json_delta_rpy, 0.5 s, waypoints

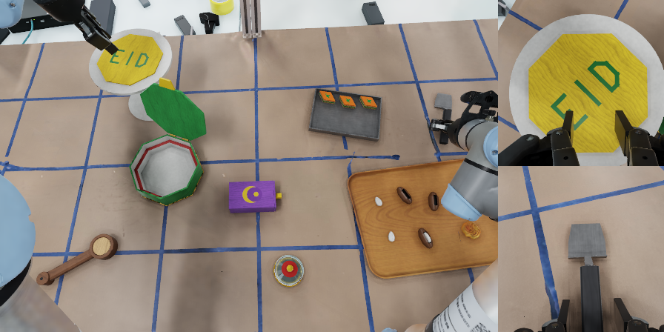R 627 -521 22, 62 -17 -77, -26 -97 0, 41. L 752 329 250, 13 -22 -97, -86 -51 0, 40. Camera 180 -19 796, 41 4 -91, -2 -100 -5

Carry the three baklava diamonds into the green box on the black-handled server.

{"right": {"position": {"x": -0.1, "y": 1.0, "z": 10.1}, "rotation": {"roll": 0.0, "pitch": 0.4, "yaw": 0.1}, "grip": 0.06}, "left": {"position": {"x": 0.0, "y": 0.1, "z": 0.0}}}
